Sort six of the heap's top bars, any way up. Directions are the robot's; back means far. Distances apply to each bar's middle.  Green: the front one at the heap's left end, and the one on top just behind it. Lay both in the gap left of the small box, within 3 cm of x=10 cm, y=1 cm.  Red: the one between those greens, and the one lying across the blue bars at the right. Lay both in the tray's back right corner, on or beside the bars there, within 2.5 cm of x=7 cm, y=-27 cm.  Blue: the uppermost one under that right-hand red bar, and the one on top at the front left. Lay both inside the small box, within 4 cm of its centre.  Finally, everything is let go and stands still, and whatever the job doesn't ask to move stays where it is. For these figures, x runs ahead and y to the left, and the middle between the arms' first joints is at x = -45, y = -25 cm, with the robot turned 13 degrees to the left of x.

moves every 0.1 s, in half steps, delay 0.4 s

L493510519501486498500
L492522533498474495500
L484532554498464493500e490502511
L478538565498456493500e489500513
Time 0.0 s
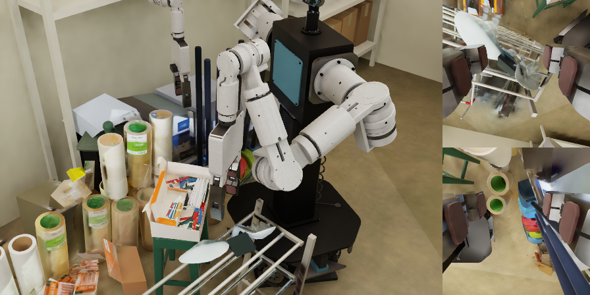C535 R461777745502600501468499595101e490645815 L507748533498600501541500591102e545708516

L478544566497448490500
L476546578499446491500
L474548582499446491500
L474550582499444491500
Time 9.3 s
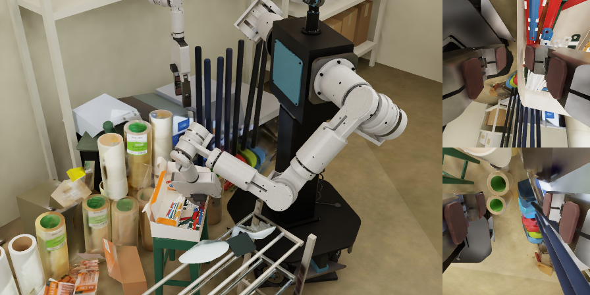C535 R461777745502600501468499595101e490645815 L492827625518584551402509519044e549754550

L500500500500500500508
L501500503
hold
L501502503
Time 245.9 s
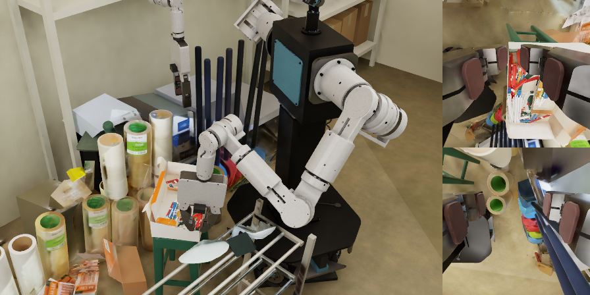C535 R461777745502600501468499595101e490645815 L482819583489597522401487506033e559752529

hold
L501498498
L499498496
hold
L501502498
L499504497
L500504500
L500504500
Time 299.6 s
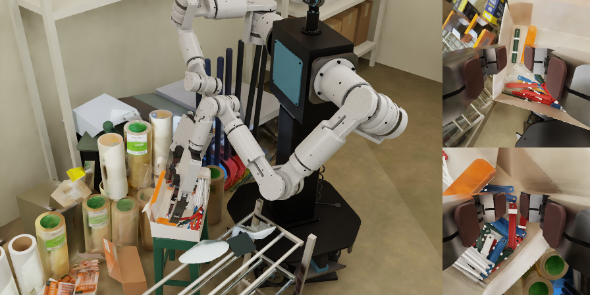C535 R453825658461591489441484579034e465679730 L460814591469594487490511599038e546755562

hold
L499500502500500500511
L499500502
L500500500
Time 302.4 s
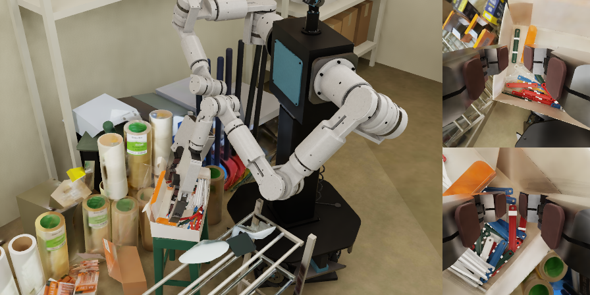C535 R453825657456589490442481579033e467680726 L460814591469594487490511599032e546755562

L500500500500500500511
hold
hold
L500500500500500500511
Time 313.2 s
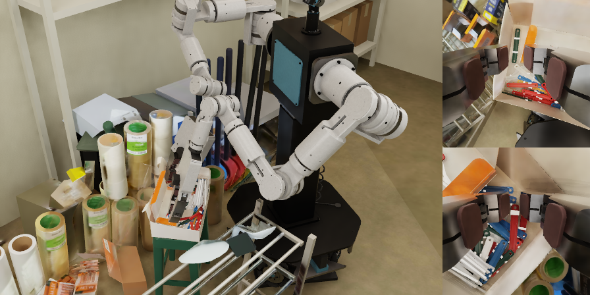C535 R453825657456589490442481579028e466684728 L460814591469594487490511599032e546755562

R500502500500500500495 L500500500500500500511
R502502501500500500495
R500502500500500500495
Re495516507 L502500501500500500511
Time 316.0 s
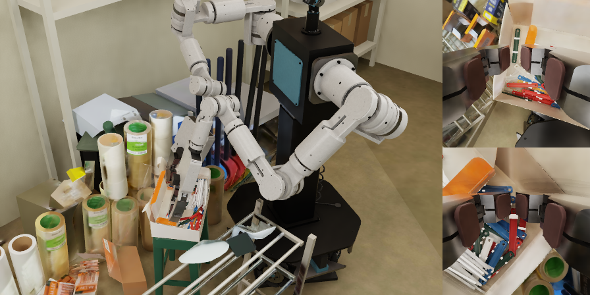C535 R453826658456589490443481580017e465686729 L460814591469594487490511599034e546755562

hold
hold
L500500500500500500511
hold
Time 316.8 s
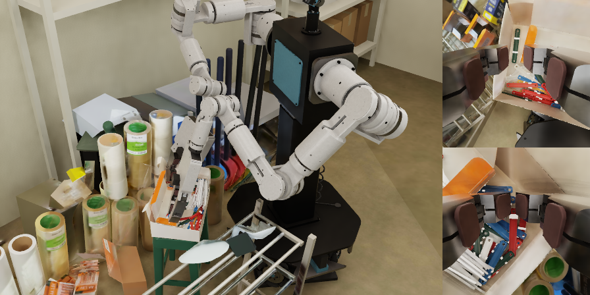C535 R453826658456589490443481580017e465686729 L460814591469594487490511599031e546755562

L500500500500500500512
hold
hold
L501500498500500500511
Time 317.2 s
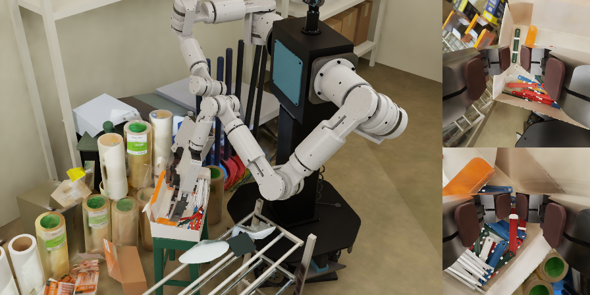C535 R453826658456589490443481580017e465686729 L460814591469594487490511599034e546755562

hold
hold
L499500502500500500511
hold
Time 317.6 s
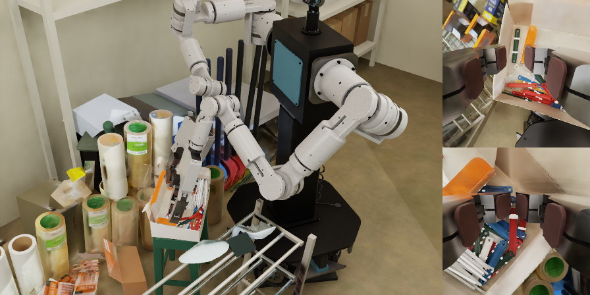C535 R453826658456589490443481580017e465686729 L460814591469594487490511599039e546755562

hold
L500500500500500500511
L500500500
hold
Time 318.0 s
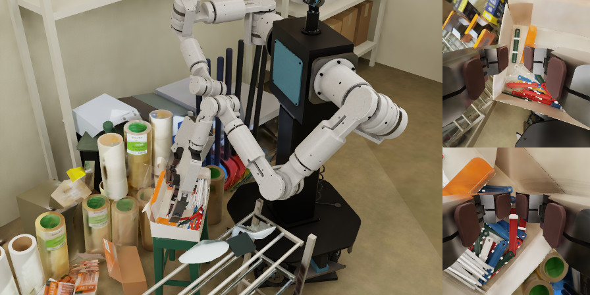C535 R453826658456589490443481580017e465686729 L460814591469594487490511599032e546755562

L500500500500500500511
hold
hold
L500500500500500500511
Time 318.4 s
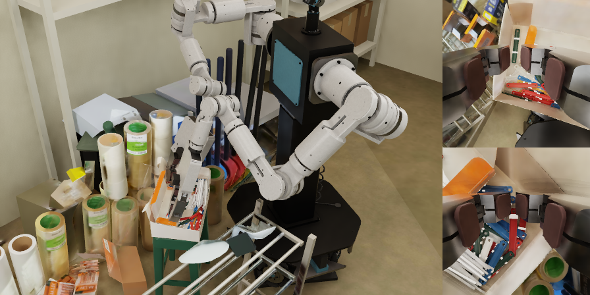C535 R453826658456589490443481580017e465686729 L460814591469594487490511599034e546755562

L500500500
hold
L500500500500500500511
hold
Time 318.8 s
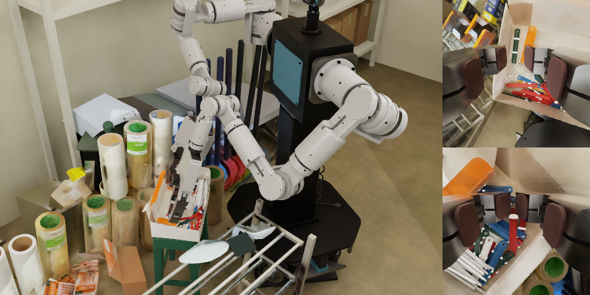C535 R453826658456589490443481580017e465686729 L460814591469594487490511599038e546755562

hold
L500500500500500500512
hold
hold
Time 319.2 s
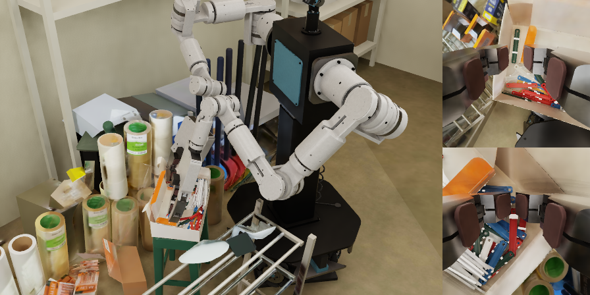C535 R453826658456589490443481580017e465686729 L460814591469594487490510599031e546755562

L502500501500500500511
hold
hold
L501500498500500500511
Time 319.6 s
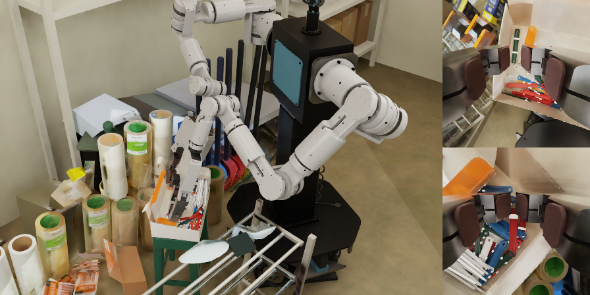C535 R453826658456589490443481580017e465686729 L460814591469594487490510599035e546755562

hold
hold
L500500500500500500511
hold
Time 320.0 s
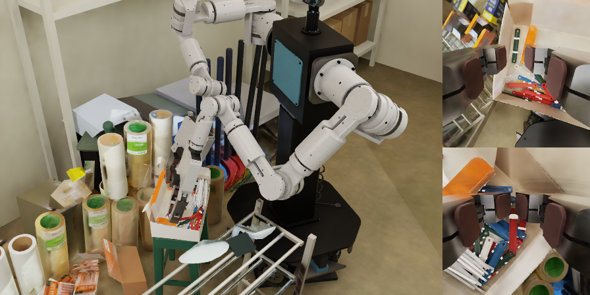C535 R453826658456589490443481580017e465686729 L460814591469594487490511599039e546755562

hold
L497500501500500500511
L500500500
hold
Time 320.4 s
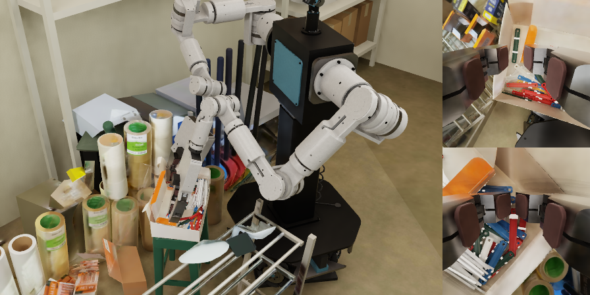C535 R453826658456589490443481580017e465686729 L460814591469594487490511599032e546755562

L500500500500500500511
R503494499491500512500
R505486498481502523500
R509490499487498517500 L500500500500500500511
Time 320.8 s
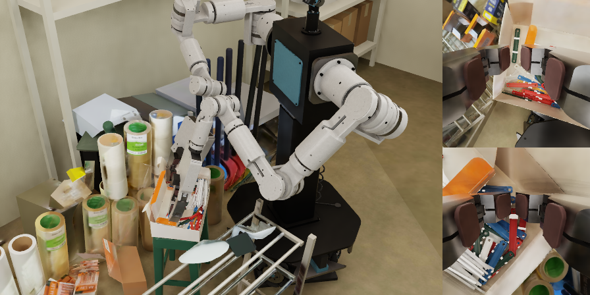C535 R453826658456589490443481580017e465686729 L460814591469594487490511599034e546755562

R510490497495494513500
R504486495496494516500e508526479
R507486494496494516500e506534483 L500500500500500500511
R508496496497498508500
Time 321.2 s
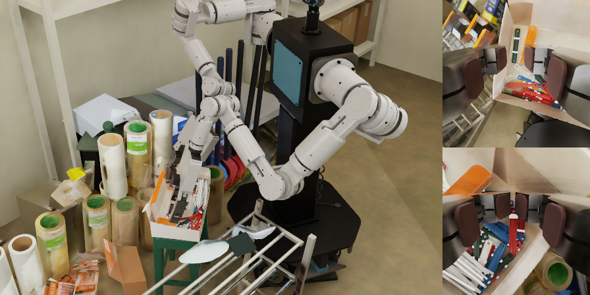C535 R453824658448584484445482582017e466686726 L460814591469594487490511599038e546755562

R505500498
L500500500500500500512
hold
hold
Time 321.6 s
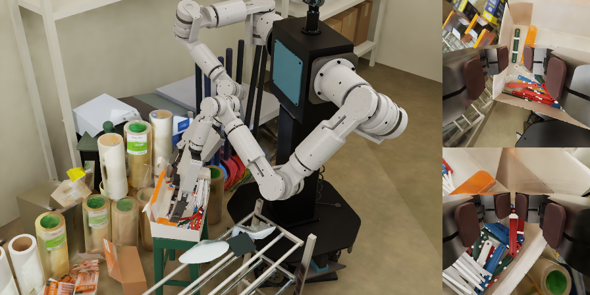C535 R453821657440577480445478580017e468690723 L460814591469594487490511599032e546755562

L500500500500500500510
L500500500
hold
L500500500500500500512
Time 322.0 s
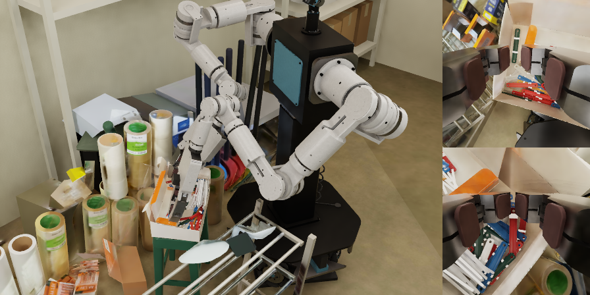C535 R454822657440577480445478580017e468690722 L460814591469594487490511599035e546755562

L500500500
hold
L500500500500500500510
L500500500
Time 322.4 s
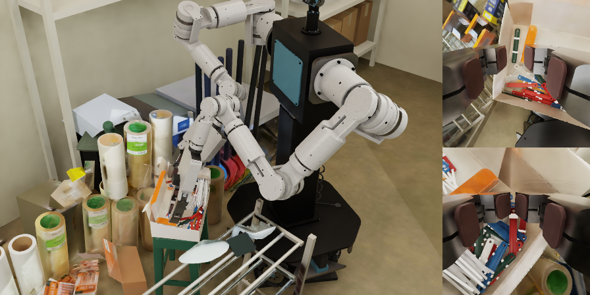C535 R454822657440577480445478580017e468690722 L460814591469594487490511599038e546755562

hold
L500500500500500500512
hold
hold
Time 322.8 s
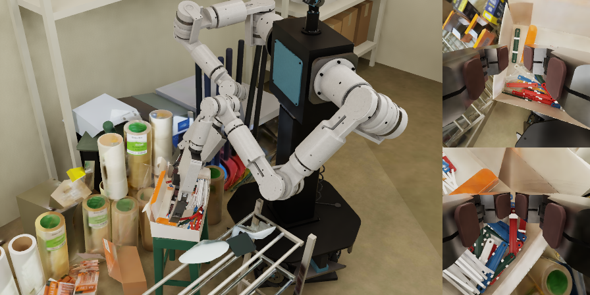C535 R454822657440577480445478580017e468690722 L460814591469594487490511599032e546755562

L499500502500500500510
L499500502
hold
L500500500500500500512
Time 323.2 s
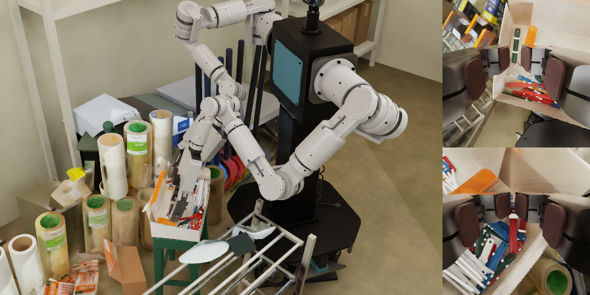C535 R454822657440577480445478580017e468690722 L460814591469594487490511599035e546755562

L500500500
hold
L501500498500500500510
L500500500
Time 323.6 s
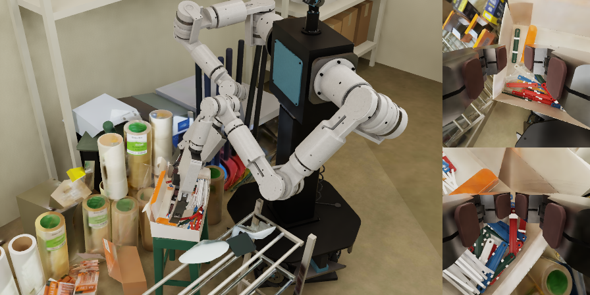C535 R454822657440577480445478580017e468690722 L460814591469594487490511599038e546755562

hold
L500500500500500500512
hold
hold
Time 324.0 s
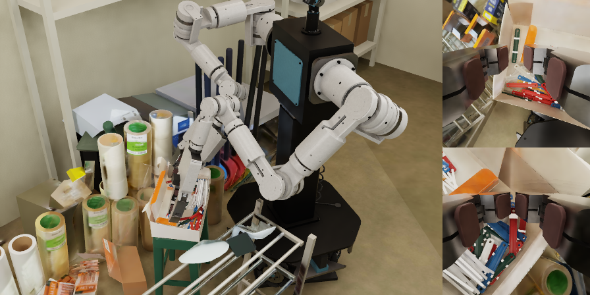C535 R454822657440577480445478580017e468690722 L460814591469594487490511599032e546755562

L500500500500500500510
hold
hold
L498498499500500500512
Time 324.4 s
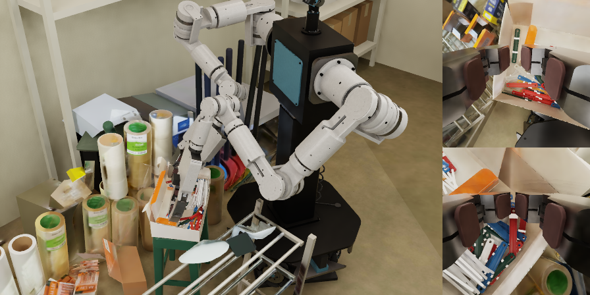C535 R454822657440577480445478580017e468690722 L460814591469594487490511599035e546755562

hold
hold
L500500500500500500511
hold
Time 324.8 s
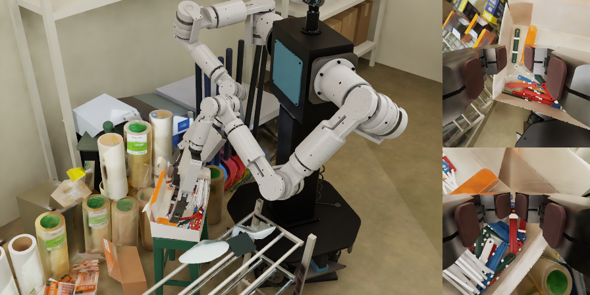C535 R454822657440577480445478580017e468690722 L460814591469594487490511599038e546755562

hold
L500500500500500500511
hold
hold
